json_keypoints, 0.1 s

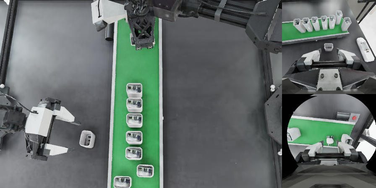R 233 -7 88, 2 2 -100, 99 13 2, 55. L -58 167 77, -11 -72 -68, -99 14 1, 63. Camera -155 -24 817, 28 2 -96, 0 -100 -2
{"right": {"points": [230.7, -9.4, 208.1, 195.9, -11.2, 87.3, 269.9, -1.8, 88.9]}, "left": {"points": [-44.1, 253.6, 159.5, -98.7, 173.1, 77.9, -16.8, 161.3, 76.7]}}

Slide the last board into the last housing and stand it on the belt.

{"right": {"points": [230.7, -9.4, 208.1, 195.2, -11.3, 87.3, 270.6, -1.8, 88.9]}, "left": {"points": [-44.2, 252.1, 156.9, -98.9, 171.8, 75.2, -16.8, 159.9, 74.1]}}
